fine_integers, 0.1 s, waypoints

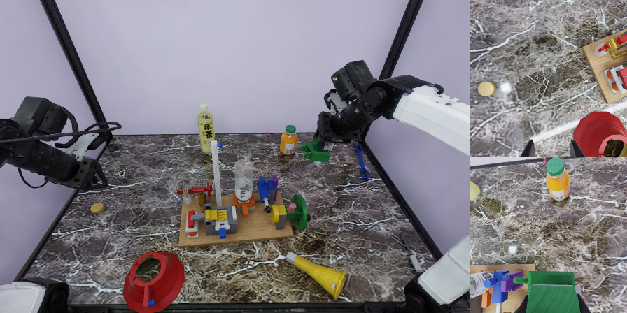R 377 -247 248, 56 17 -81, 3 -98 -19, 35. L 239 332 224, 42 -22 -88, -30 -95 9, 30. Camera -171 -6 653, 76 1 -65, 0 -100 -1
37656,-24724,24847,-28218,364,-8645,3484,23865,33239,22371,28694,-4054,6924,3009

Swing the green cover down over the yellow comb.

34843,-20431,27327,-27236,792,-9321,2232,23871,33193,22367,28661,-4160,6848,3046
